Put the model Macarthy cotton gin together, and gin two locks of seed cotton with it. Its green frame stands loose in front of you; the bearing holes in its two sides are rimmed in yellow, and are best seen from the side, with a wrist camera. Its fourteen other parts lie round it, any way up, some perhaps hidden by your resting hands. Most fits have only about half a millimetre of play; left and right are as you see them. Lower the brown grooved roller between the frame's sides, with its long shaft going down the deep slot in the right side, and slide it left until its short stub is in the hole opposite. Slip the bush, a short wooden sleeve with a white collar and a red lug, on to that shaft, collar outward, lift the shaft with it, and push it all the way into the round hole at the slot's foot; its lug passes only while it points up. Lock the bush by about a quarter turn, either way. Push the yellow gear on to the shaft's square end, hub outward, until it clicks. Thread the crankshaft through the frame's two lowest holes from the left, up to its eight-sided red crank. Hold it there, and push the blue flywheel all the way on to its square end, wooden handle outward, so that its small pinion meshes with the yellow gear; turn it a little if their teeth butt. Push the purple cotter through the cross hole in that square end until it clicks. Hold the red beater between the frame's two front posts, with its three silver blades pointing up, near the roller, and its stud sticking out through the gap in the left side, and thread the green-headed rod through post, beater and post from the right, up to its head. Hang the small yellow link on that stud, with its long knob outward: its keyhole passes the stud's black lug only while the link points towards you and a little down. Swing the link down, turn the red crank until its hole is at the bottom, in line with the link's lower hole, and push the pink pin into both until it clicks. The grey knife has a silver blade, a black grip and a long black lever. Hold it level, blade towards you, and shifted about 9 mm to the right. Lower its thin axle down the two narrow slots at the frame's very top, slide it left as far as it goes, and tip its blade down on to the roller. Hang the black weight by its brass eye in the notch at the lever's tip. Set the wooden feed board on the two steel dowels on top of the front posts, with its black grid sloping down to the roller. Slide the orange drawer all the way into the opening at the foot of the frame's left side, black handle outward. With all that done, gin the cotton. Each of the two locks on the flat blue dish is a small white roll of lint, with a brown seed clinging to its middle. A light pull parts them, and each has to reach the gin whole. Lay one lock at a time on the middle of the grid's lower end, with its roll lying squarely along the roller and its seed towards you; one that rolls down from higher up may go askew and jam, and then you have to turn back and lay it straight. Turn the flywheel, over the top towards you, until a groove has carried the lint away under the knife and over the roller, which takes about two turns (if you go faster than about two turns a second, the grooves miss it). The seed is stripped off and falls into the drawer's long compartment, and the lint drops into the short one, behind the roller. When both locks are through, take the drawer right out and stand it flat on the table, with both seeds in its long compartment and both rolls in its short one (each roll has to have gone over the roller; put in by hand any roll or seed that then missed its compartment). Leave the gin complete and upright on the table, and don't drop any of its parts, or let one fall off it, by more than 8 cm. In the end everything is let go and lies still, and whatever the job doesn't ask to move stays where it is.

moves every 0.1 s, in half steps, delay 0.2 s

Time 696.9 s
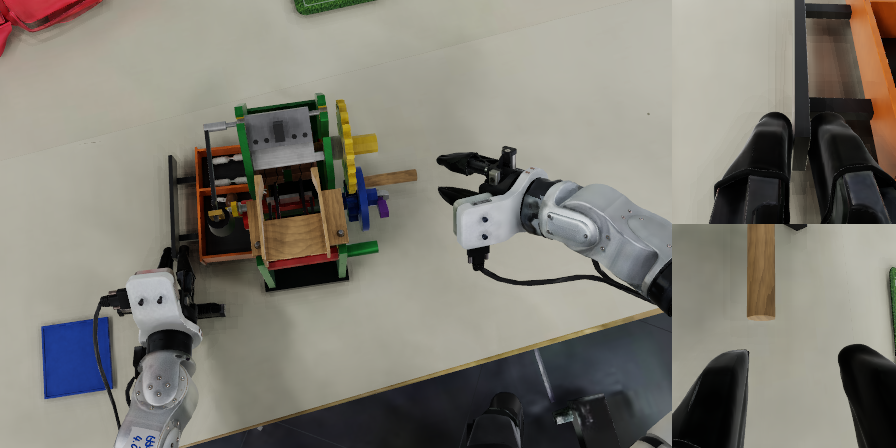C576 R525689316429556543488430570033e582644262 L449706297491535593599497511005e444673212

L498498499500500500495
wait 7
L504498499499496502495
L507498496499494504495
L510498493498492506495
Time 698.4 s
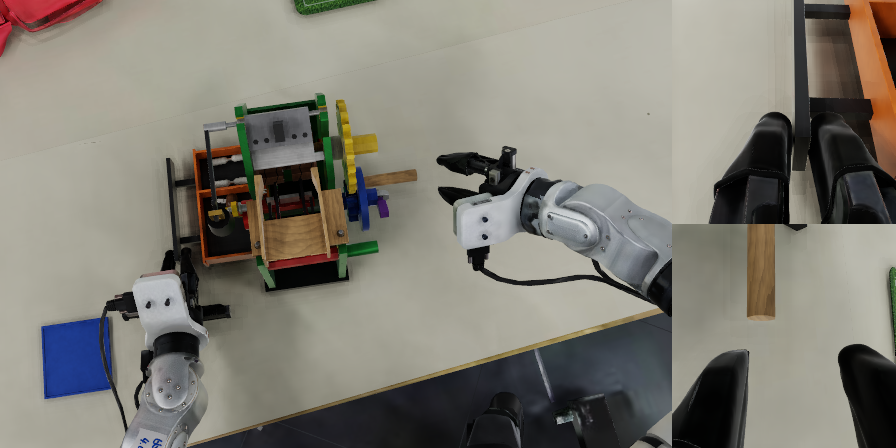C576 R525689316429556543488430570033e582644262 L450705296485536592599499516005e444673212

L522502504
L520502504
L517502505
L515502504
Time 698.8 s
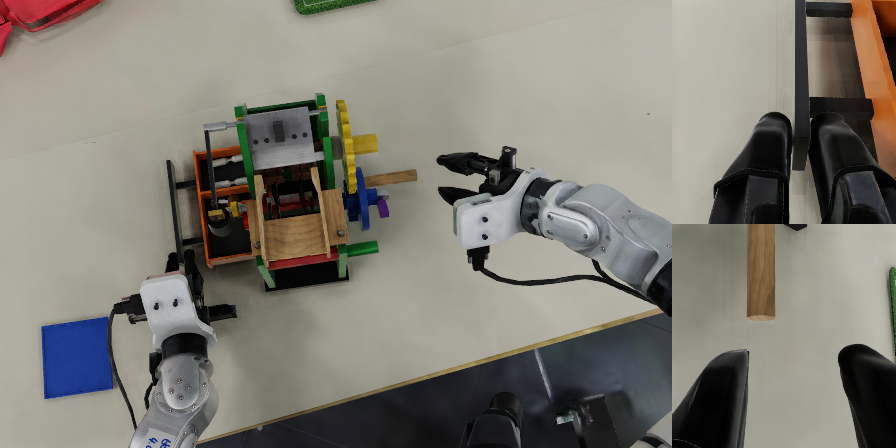C576 R525689316429556543488430570033e582644262 L451705295482537591598501519005e444674212

L513502504
L513500504
L513502504
L513502504
L508500502
L506502502
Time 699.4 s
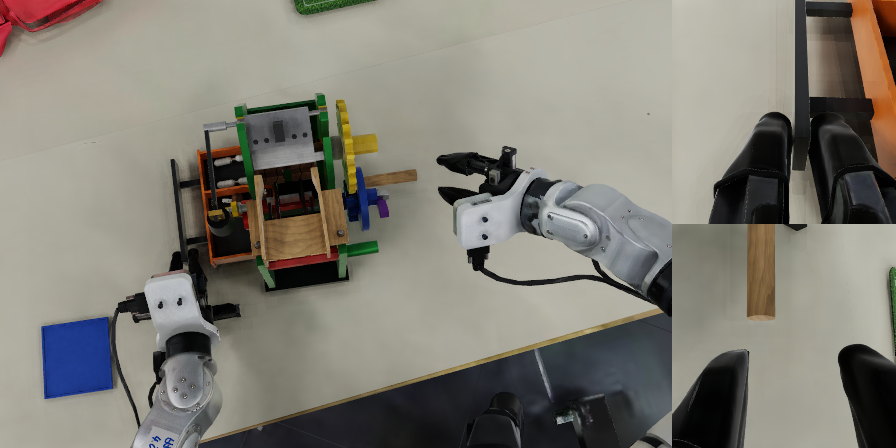C576 R525689316429556543488430570033e582644262 L452705296482537591598501519005e445674212

L504502501
hold
hold
hold
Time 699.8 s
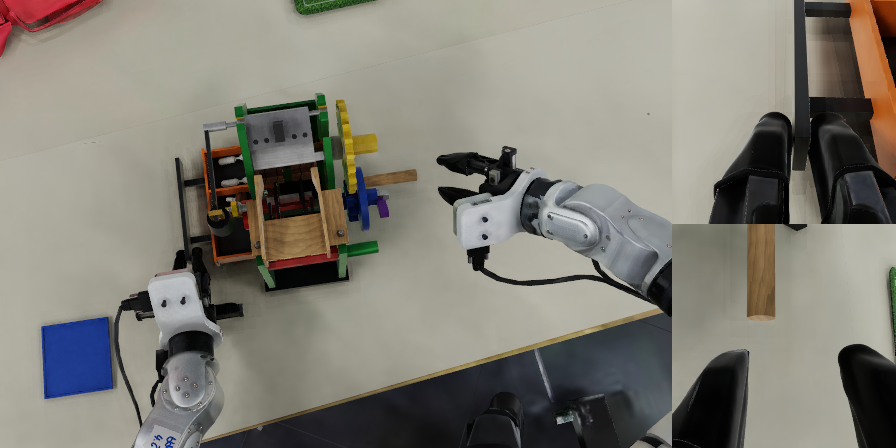C576 R525689316429556543488430570033e582644262 L453705296484536592599501517005e445674212

hold
hold
hold
hold
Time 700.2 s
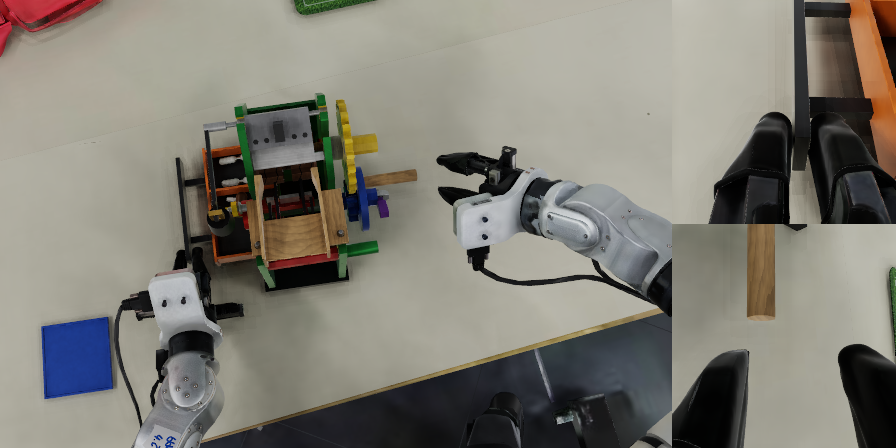C576 R525689316429556543488430570033e582644262 L453705296484536592599501517005e445674213

L528502504
L558502508
L564500510498502499495
L554498507
L543500504
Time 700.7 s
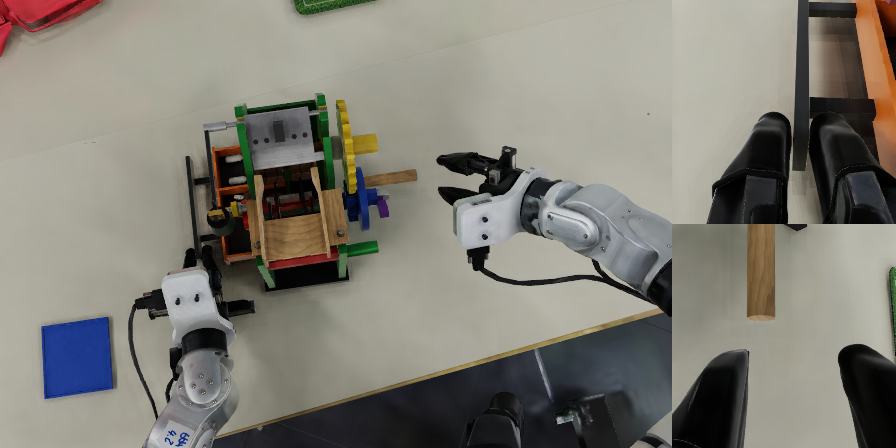C576 R525689316429556543488430570033e582644262 L459706297482536591598501519006e447676214

L540502505499506498495
L530500502
L518502501
L518500501
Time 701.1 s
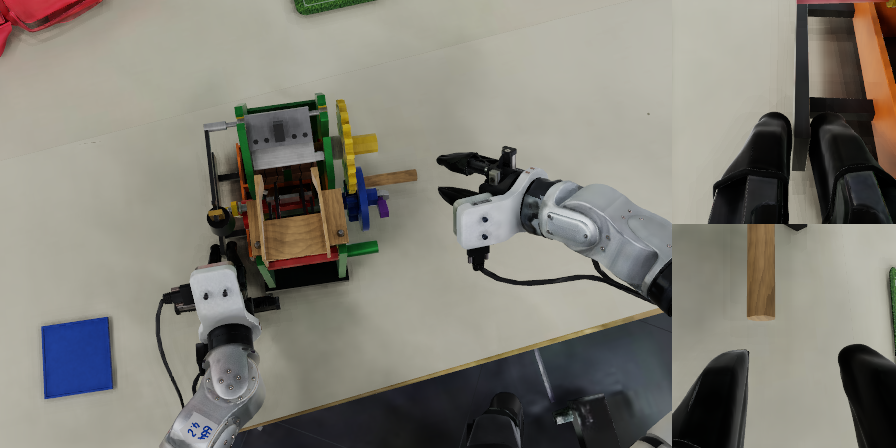C576 R525689316429556543488430570033e582644262 L463705298482537591598502519005e449678217

L515500500
L513500499
L508500500
L504500499
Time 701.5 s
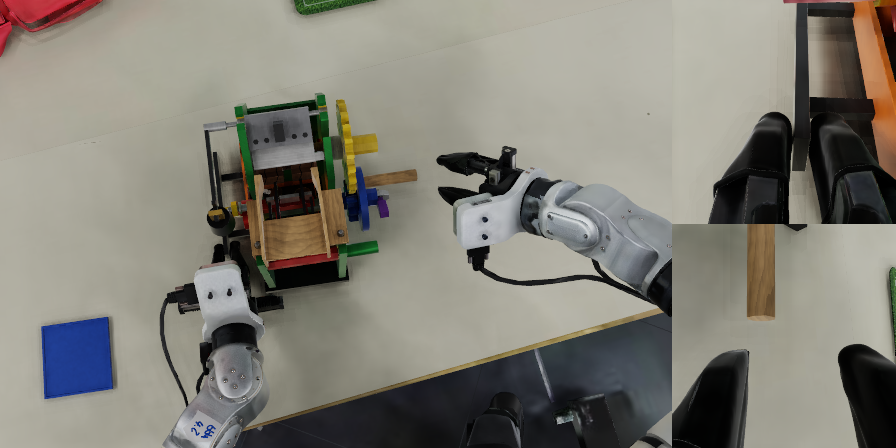C576 R525689316429556543488430570033e582644262 L464705298482537591598502518005e449678217

L499500498
L490500497
L481502494
L471502494
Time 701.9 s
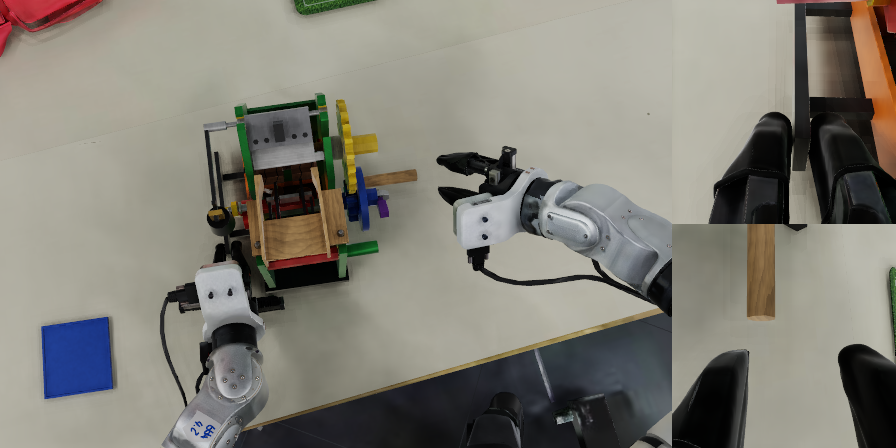C576 R525689316429556543488430570033e582644262 L464705298484537592599502516005e449678217

L465502492
L461502491
L459502492
L459502492
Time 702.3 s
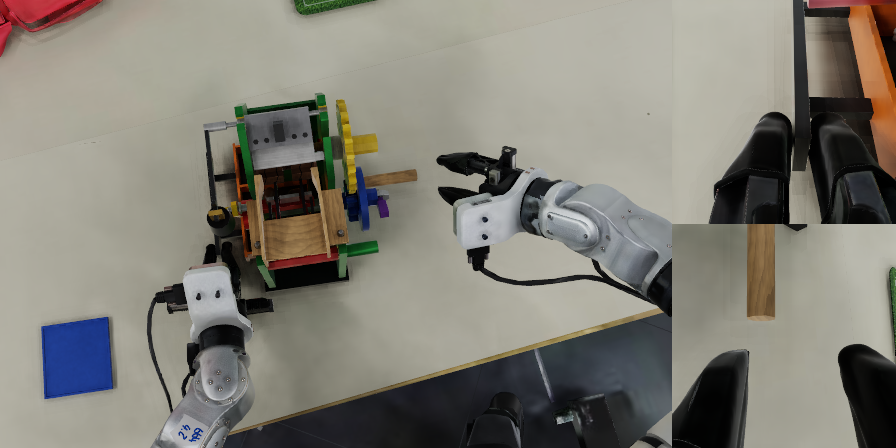C576 R525689316429556543488430570033e582644262 L460705297485536592599502515005e447676215

L459502492
L461502491
L469502493
L473502492
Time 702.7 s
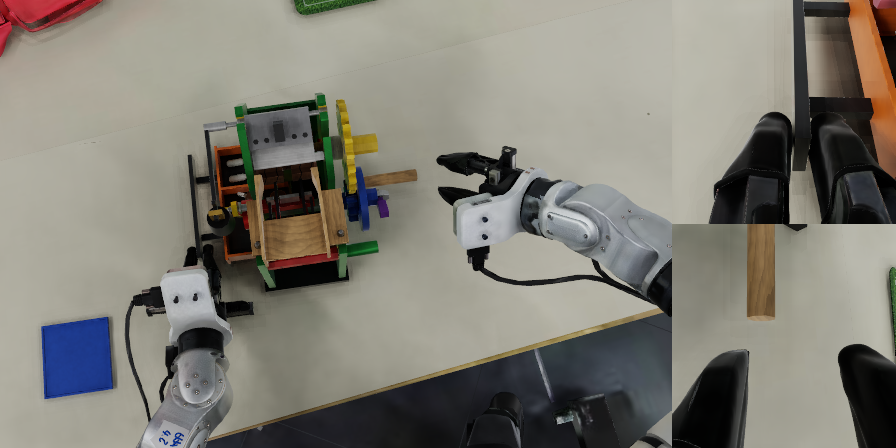C576 R525689316429556543488430570033e582644262 L455705297486537592599502515005e445674213

L473502492
L475502493
L475502493
L473502492
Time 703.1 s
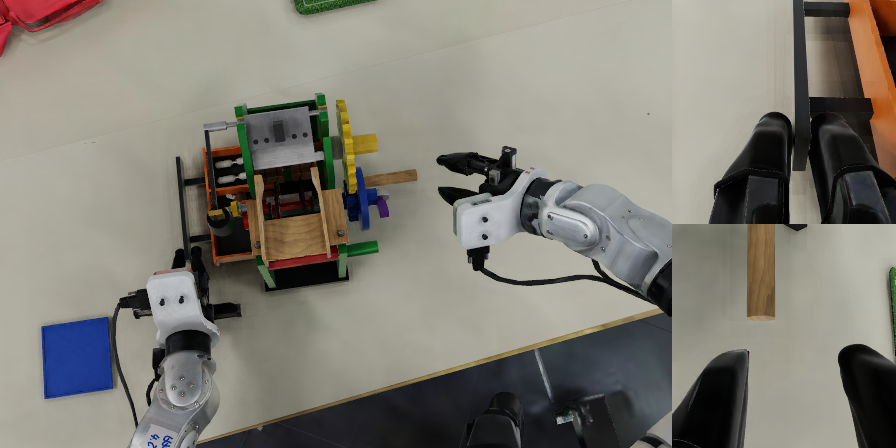C576 R525689316429556543488430570033e582644262 L452705296485536592599502515005e444673212

L473502492
L475502493
L481502494
L485502496
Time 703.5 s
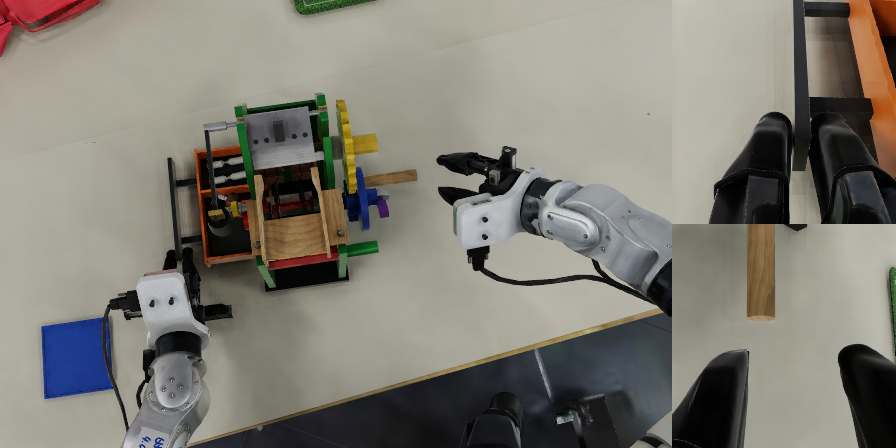C576 R525689316429556543488430570033e582644262 L450705296485536592599501515005e444673212

L487502494
L487502494
L489502495
L489502495
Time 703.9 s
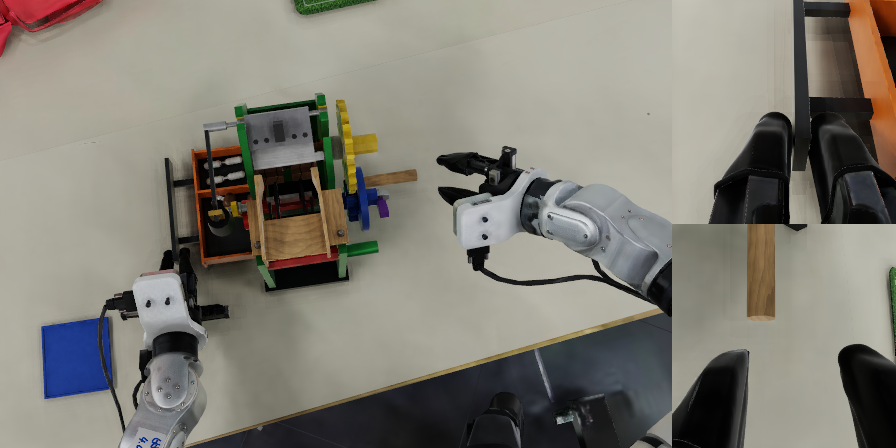C576 R525689316429556543488430570033e582644262 L449705296486536592599501515005e444672211

L490502497
L494502498
L496502499
hold
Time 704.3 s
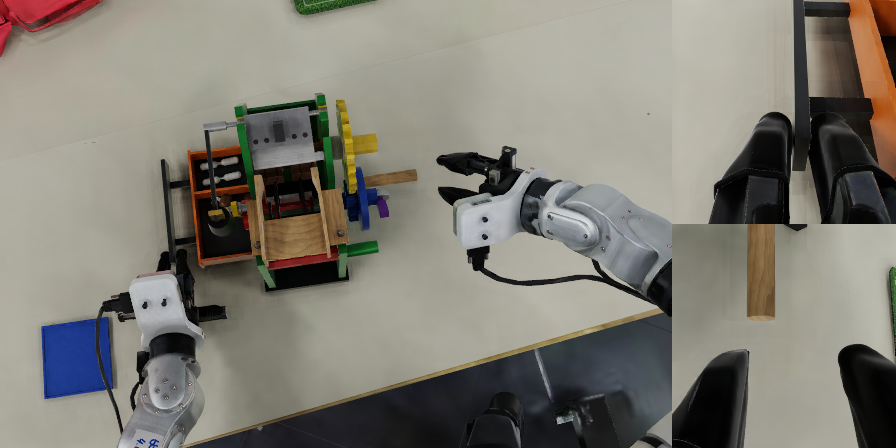C576 R525689316429556543488430570033e582644262 L448705295485537592599501516005e443672211

hold
L494500498
L488500499
L478500496
L472500496
L464500496
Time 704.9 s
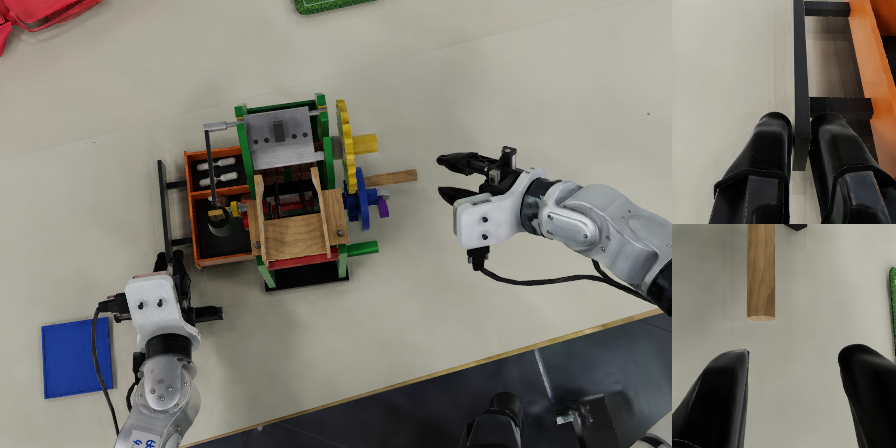C576 R525689316429556543488430570033e582644262 L447705295485537592599501515005e443671211

L460500495
L461498497
L464490502
L468492503
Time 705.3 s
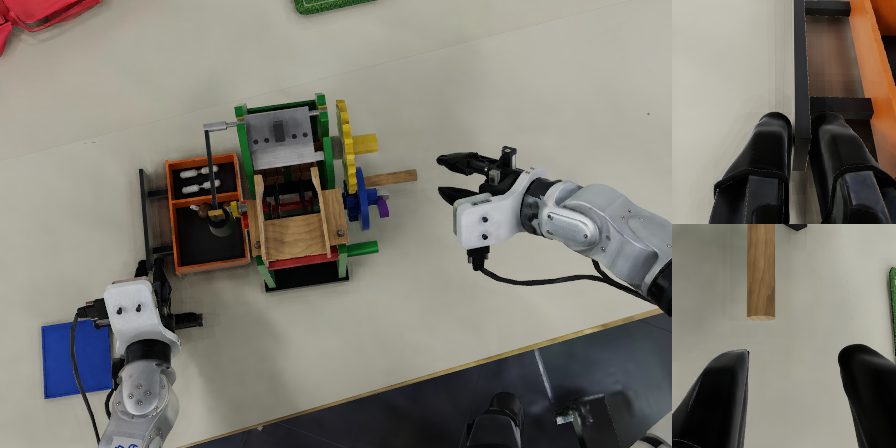C576 R525689316429556543488430570033e582644262 L441707293484540591599502516005e442670210

L474492503
L479494502
L480494503
L483496501
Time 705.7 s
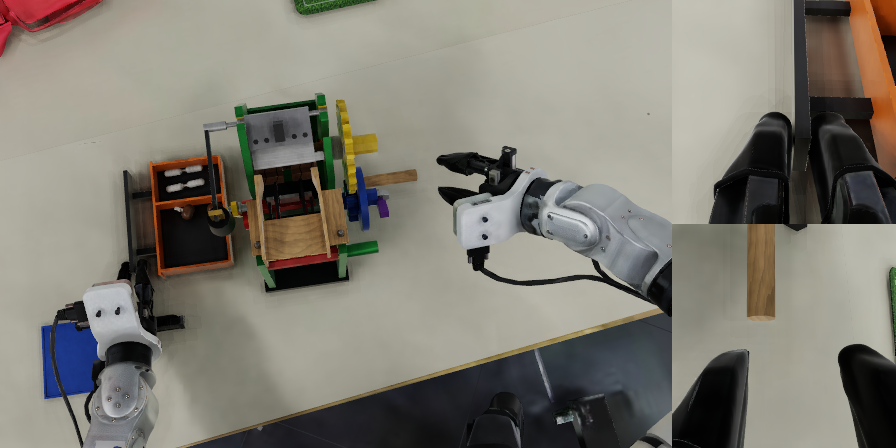C576 R525689316429556543488430570033e582644262 L436708293485539591599501516005e442670209

L487500502
L493506502
L497504503
L501502502
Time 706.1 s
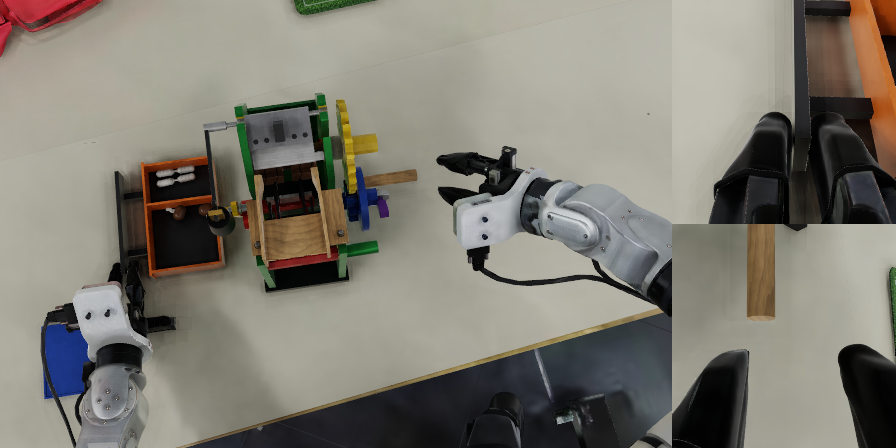C576 R525689316429556543488430570033e582644262 L433708292485538591599500516005e442670209

hold
hold
hold
hold
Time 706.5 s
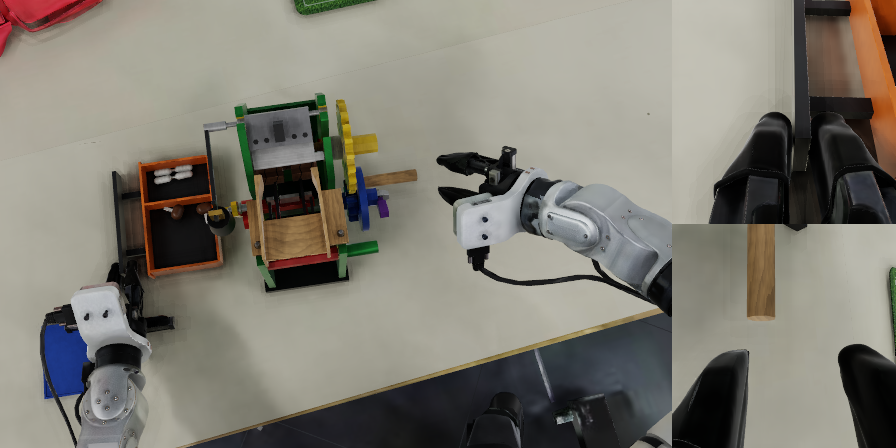C576 R525689316429556543488430570033e582644262 L433708293485537592599500517005e442670209

hold
L501502502499500502520
L501502502499500502520
L501498502500502500515
L501492504
L501494502
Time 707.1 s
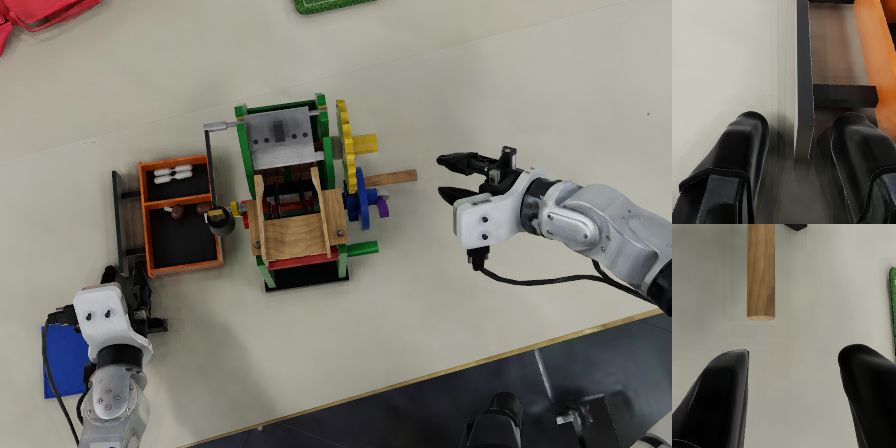C576 R525689316429556543488430570033e582644262 L433710292484539591599501517024e442670209

L499494502
L499494502
L495486480
L494480463
L494478455
L501486473
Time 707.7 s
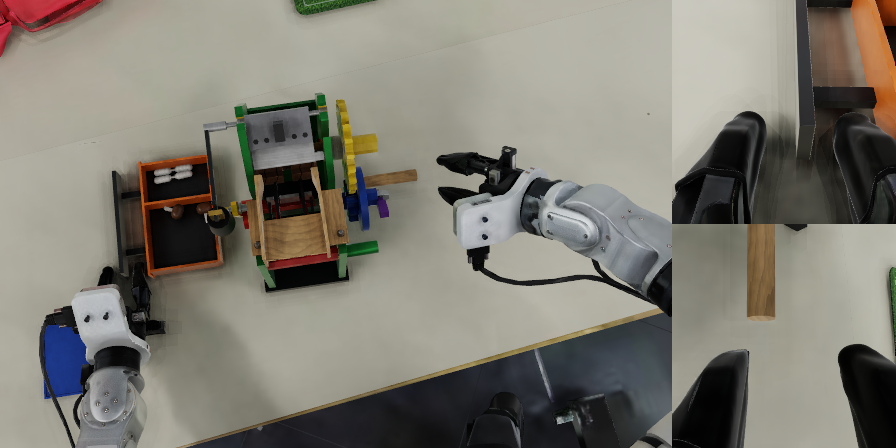C576 R525689316429556543488430570033e582644262 L432708290485539591599502516024e441669208

L499484481
L498488479
L497490474
L497490480
